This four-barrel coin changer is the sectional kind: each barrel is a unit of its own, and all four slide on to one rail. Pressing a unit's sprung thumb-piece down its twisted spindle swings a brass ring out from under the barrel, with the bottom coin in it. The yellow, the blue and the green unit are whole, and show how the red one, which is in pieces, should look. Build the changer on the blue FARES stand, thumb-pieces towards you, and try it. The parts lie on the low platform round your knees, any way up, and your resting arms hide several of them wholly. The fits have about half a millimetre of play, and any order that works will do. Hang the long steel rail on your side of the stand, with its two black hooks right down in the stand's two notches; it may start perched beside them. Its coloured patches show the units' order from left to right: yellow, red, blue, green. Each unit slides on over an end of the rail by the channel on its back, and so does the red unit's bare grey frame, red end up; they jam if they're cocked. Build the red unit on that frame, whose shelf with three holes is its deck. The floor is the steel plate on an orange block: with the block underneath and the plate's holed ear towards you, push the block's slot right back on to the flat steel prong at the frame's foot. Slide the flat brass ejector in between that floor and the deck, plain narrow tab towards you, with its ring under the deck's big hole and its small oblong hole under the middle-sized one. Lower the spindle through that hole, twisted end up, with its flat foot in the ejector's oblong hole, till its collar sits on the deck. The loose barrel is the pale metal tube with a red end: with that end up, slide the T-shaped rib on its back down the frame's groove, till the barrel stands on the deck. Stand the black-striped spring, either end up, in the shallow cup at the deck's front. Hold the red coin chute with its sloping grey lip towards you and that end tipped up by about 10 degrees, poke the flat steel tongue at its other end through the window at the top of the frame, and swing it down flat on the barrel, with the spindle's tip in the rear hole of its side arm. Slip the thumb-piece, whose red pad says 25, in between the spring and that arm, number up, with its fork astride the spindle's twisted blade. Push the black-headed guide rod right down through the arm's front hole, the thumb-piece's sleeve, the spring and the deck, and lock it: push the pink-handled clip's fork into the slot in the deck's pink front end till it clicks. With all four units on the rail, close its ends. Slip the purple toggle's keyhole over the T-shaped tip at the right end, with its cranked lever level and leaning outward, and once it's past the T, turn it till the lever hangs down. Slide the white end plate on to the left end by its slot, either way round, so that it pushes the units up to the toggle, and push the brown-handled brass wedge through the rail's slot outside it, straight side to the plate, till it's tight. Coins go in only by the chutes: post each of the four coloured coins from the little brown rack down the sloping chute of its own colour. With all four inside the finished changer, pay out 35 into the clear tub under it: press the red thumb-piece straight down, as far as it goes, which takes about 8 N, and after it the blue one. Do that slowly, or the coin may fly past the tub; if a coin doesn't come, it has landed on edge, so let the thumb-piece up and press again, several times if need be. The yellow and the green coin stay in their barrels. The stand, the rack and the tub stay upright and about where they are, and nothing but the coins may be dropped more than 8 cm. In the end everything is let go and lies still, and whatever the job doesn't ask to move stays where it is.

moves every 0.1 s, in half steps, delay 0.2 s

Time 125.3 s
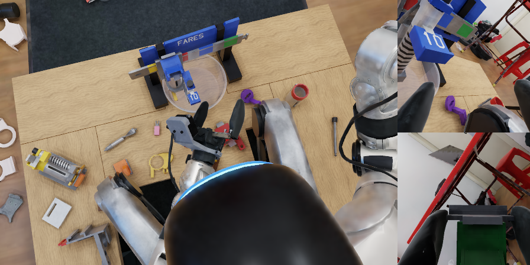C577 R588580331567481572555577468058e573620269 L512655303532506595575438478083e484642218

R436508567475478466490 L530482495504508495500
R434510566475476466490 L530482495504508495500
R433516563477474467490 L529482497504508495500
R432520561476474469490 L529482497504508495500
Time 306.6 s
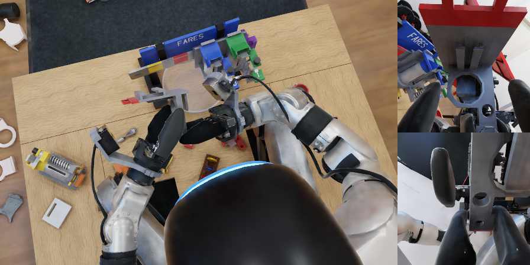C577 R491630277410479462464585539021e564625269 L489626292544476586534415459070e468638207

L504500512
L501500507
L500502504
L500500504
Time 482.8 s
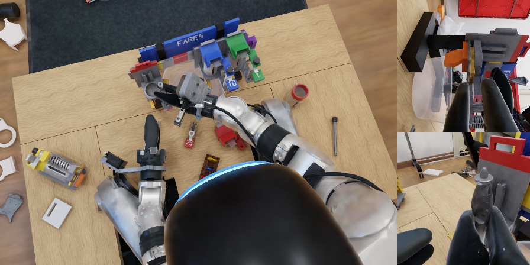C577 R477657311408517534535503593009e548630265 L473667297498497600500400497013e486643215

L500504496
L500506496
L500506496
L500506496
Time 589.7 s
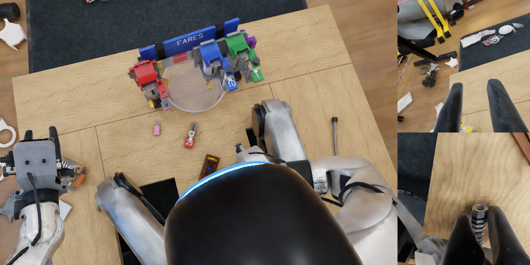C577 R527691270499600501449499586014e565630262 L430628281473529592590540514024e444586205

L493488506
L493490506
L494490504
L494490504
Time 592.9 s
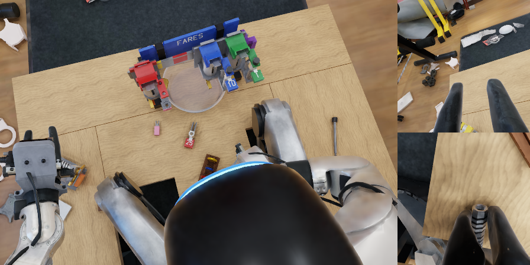C577 R526691269498600501449498586014e565630262 L431628281475528593591538513038e444589204

L501504518505538524528
L515532515497538518515
L523544514493538517505
L532548517489538517500
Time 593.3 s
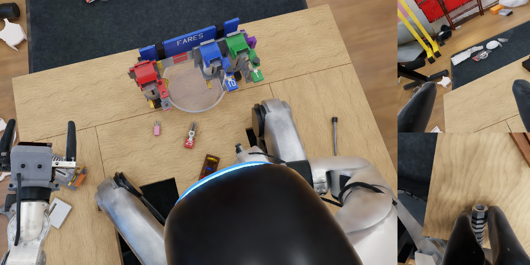C577 R526691269498600501449498586014e565630262 L432629285495519598590544496083e444602201

L534552516487536516500
L539552516485536515500
L540552514486534514500
L542550513486534514500
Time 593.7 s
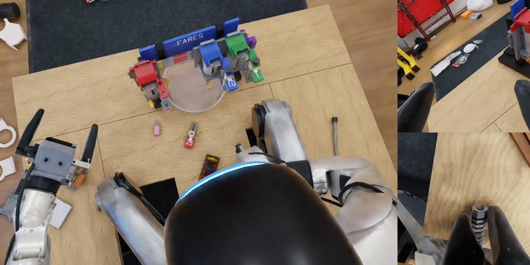C577 R526691269498600501449498586014e565630262 L441638290518525595583548471084e445611206

L542550513486534514500
L541546510485534515500
L541546510485532515500
L540542508484532517500
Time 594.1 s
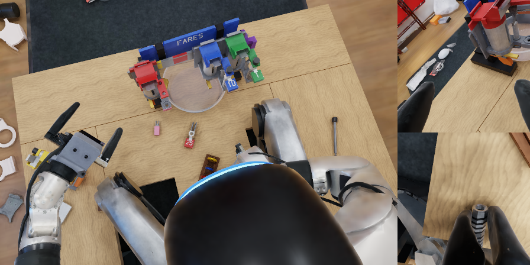C577 R526691269498600501449498586014e565630262 L454648293540536584568549446084e446617214

L536538506485530515500
L516524502488518513500
L513522501489514511500
L513518501492514510500
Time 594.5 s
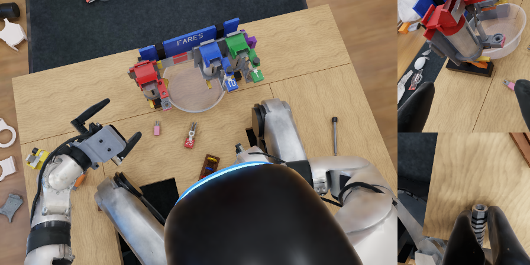C577 R526691269498600501449498586014e565630262 L462654294552545573554549431084e448619220

L513516505492514510500
L505510504495510507500
L501506503497508507500
L501504503497508507500
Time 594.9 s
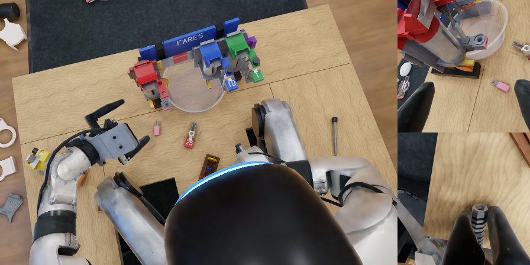C577 R526691269498600501449498586014e565630262 L466658294557552564543547423084e449620224

L500502504497508507500
L500502504498506506500
L500504504498506506500
L502502505498506506500
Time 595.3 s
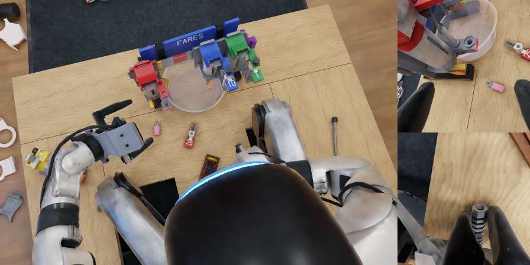C577 R526691269498600501449498586014e565630262 L468660294559556558537546419084e450620226

L496498505
L491496505
L489494506
L487492505
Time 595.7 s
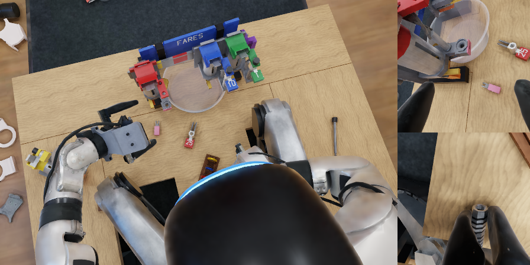C577 R526691269498600501449498586014e565630262 L470661294560558554532545417084e450620228

L487490505
L489490506
L489490506
L489490506
L489490506
L489490506
L489490506
L491492505
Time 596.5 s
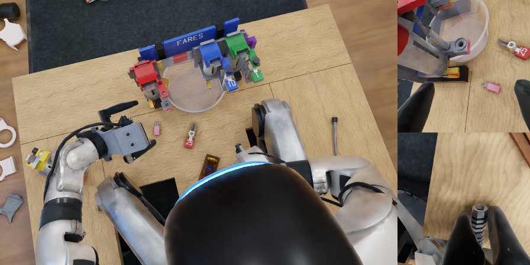C577 R526691269498600501449498586014e565630262 L470661294560559555532545417084e450620228

L493494506
L494494504
L494494504
L494494504
L494494504
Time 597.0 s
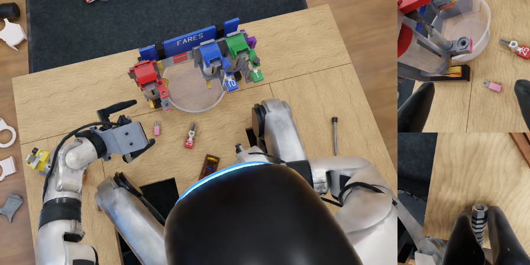C577 R526691269498600501449498586014e565630262 L469661295559558555533545417084e450620228

L494494504
L494494504
L494494504
L497496503
L497496503
L497496503
L497496503
L497496501
L497496501
R500480500 L497496503
R501460498 L497496501
R499444502 L497496501
R499440508 L497496501
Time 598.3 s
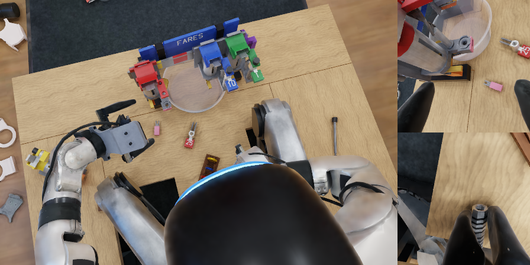C577 R527688268499600499448500586014e565629263 L469661295559558556533545417084e450620228

R498462506 L497496501
R498482504 L497496501
R500494506 L497496501
R499496508 L497496501
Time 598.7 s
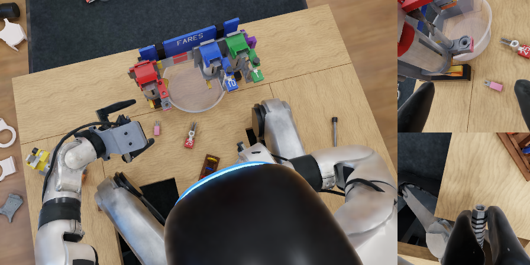C577 R527682268499600499448500586014e565627266 L469661295559558556533545417084e450620228

R499496508 L497496501
R498496510 L497496501
R498496510 L497496501
R498496510
R499496508
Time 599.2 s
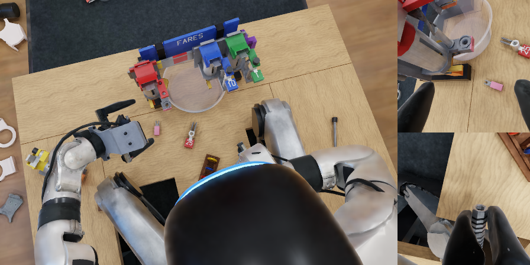C577 R527682268499600499448500586014e565627266 L469660295559558556533546417084e450620228

R499496508
R499496508
R499498508
R499498508
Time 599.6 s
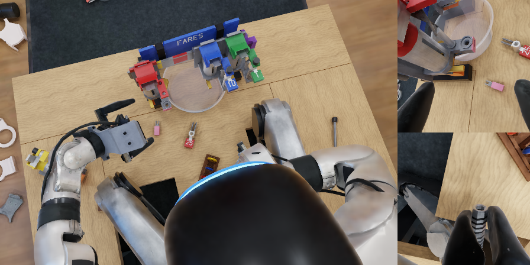C577 R526682268499600500448500586014e566627266 L469660295559558556534546418084e450620228

R500498506
R499498508
R499498508
R499498508
R500498506
R500498506
R500498506
R500498506
R500498506
R500498506
R500498504
R500498504
R497498507503500503490e501498503
R487498516506494507490e500496504
R472496525511490515490e501494507
R454492538516484524490e501494509
R441488545519482532490e502492512
R425480547523480540490e501490513
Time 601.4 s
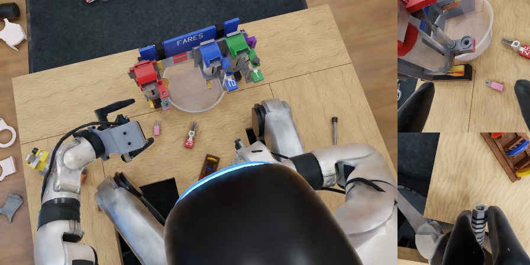C577 R521681273488599507444487582014e566626267 L469660295559558556534546418084e450620228

R414470547522480546490e501488513
R406456544522482552490e503486514
R403444540521484558490e503486514
R405432537518488561490e503486514
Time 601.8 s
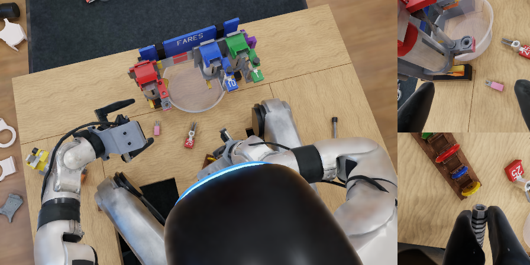C577 R509677280464592517441464573014e566624269 L469660295559558556534546418084e450620228

R414426532516492561490e503486514
R423422529513496557490e502486512
R438426524509498551490e503488510
R455436520507500542490e501490507
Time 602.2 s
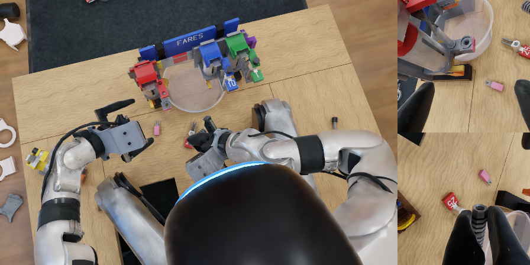C577 R492664286431569523457435563014e566622271 L469660295559558556534546418084e450620228

R472454516504500528490e502494505
R485472511503502514490e500496504
R494484510501502507490
R496490509
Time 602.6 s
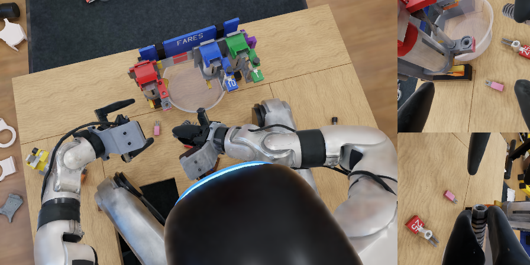C577 R488658288422558524466429561014e567621272 L469660295559558556534546418084e450620228

R498492506
R498492506
R497492507
R498492506
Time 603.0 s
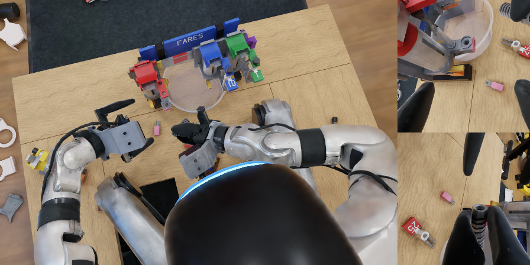C577 R488658288422557524467428561014e567621272 L469660295559558556534546418084e450620228

R498492506
R497492507
R497492507
R497492507
R498492506
R497492507
R498494506
R498494506
R498494506
R500494506
R498494506
R498494504
R498496504
R498496504
R498496504
R498496504
R498496504
R499496502
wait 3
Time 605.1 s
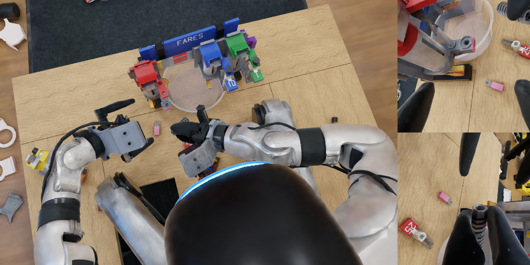C577 R487657289421556525468428561014e566621273 L469660295559558556534546418084e450620228

R497500497499500502490e500500500
R491500490493498508490e499504497
R481502477484498517490e496508494
R471500466474498526490e494514489
R465496464466504536490e492518488
R464490466460508544490e492520484
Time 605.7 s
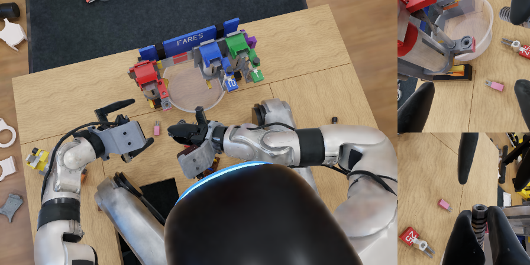C577 R484656285415549520476431568014e566622271 L469660295559558556534546418084e450620228

R467480476455516551490e490520483
R472474489449524555490e489522480
R482470508449534557490e489522478
R495472528449542557490e488522476
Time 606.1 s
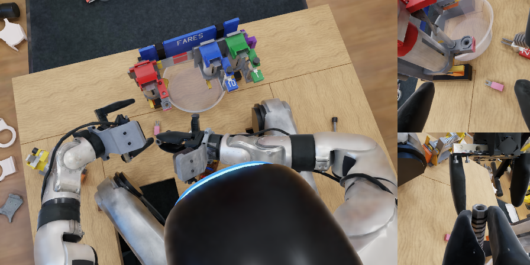C577 R478652283406525521505448585014e564626268 L469660295559558556534546418084e450620228

R510478543450548553490e489520478
R523486555452550548490e489518478
R533496557457550541490e490516481
R537502552465546533490e492512482
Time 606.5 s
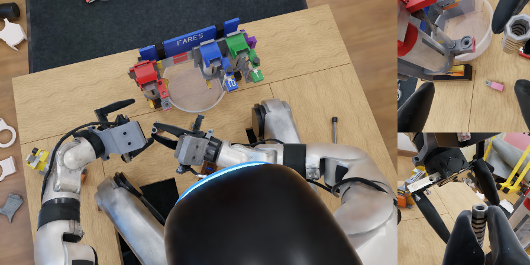C577 R478648289409506541539476589014e562628265 L469660295559558556534546418084e450620228

R535506542472538525490e495510487
R523508522483524515490e496506490
R512508507491510507490e498504495
R503506497
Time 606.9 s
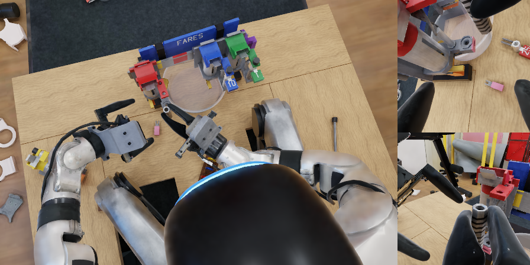C577 R484648298422500562562500578013e561630263 L469660295559558556534546418084e450620228

R499506491
R499506491
R499506491
R499506491
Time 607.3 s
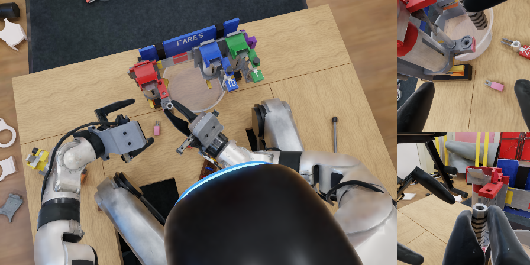C577 R485648298422500563563501578013e561630263 L469660295559558556534546418084e450620228

R499506491
R499506491
R499506491
R499506491
R499504493
R498504495
R500502496
R500502496
R500502496
R499502497
R497502497
R499502497
R499502497
R498502495
R498502495
R497502497
R497502497
R499502497
R499502497
R498500495
R496506500507506503490
R492512503516512504490
R493514512514510502490
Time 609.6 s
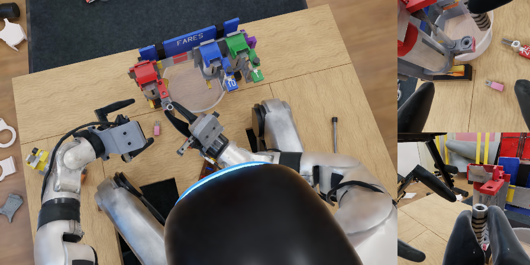C577 R485649298423500564564502577013e560631262 L469660295559558556534546418084e450620228

R494508519509504499490
R494504521
R492504519
R491504516
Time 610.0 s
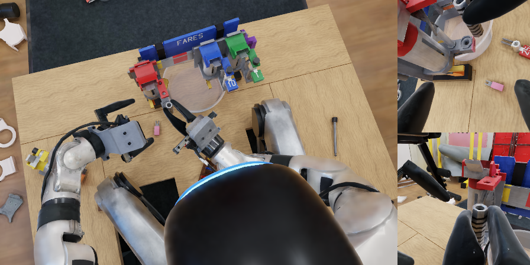C577 R484651301426495567567496574013e555632261 L469660295559558556534546418084e450620228

R494504515
R494506515
R493506512
R494506508
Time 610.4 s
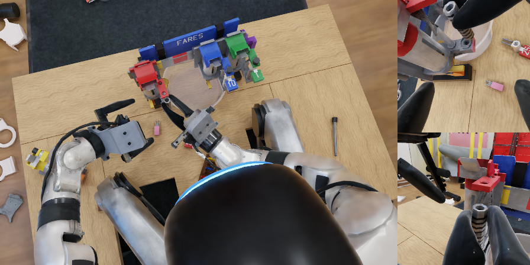C577 R483652304426495567567497574013e553632262 L469660295559558556534546418084e450620228

R496502505
hold
R496498500
R496498498
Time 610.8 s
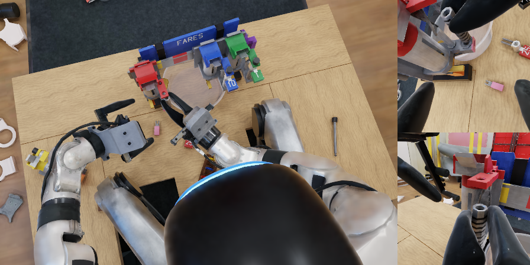C577 R482652305426496567567497574013e552632262 L469660295559558556534546418084e450620228

R496498498
R496498498
R494498498
R494498498
R496498498
R496498498
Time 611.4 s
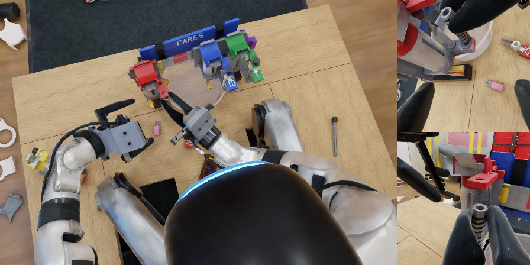C577 R482653305426496567567497574013e552632262 L469660295559558556534546418084e450620228

R494498498
R494498498
R496498498
R496496498
R496496498
R494496498
R493498497
R494498498
R496498498
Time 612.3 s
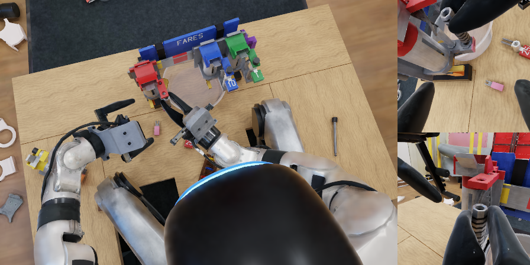C577 R482652305426495567567497574013e552632262 L469660295559558556534546418084e450620228

R496498498
R494498498
R495498496
R494498498
R494498498
R495498496
R494498498497498501490
R493498497496496500490
R493498497
R494498498
R494498498
R494498498
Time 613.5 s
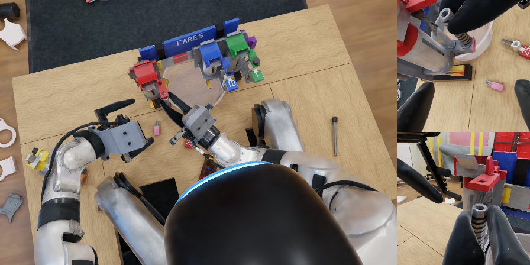C577 R482652305425496566566499575013e552632262 L469660295559558556534546418084e450620228

R496498498
R496498498
R496498498
R494498498
R494498498
R496498498
R496498498
R496498498
R494498498
R494498498
R496500498
R497500497
R497500497
R497500497
R497500497
R497500497
R496500498
hold
R498502499
R498506499
R500508500
R500508500
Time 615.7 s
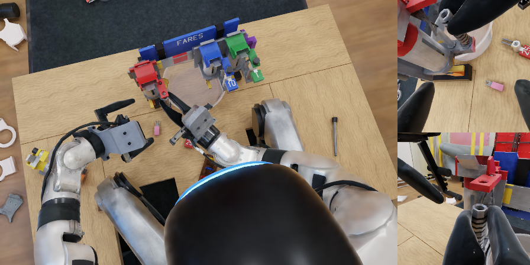C577 R482653305425497566566498575013e552632262 L469660295559558556534546418084e450620228

R500508500
R499510502
R502510501
R502508501
